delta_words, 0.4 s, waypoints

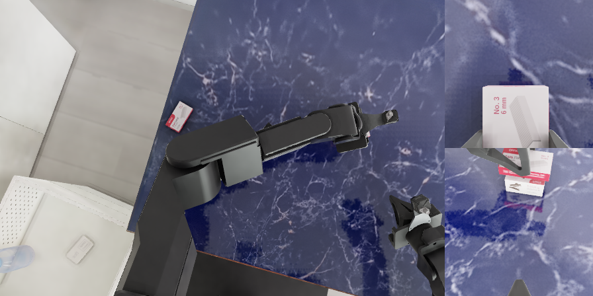R 369 983 14, -28 65 71, 93 1 37, 0. L 312 1055 180, 43 90 7, 18 -1 -98, 37. Camera 1111, 0 99 13, 100 0 0

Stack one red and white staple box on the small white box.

R right 0 tipaway 0 L right 3 down 6 tipaway 0 open 39
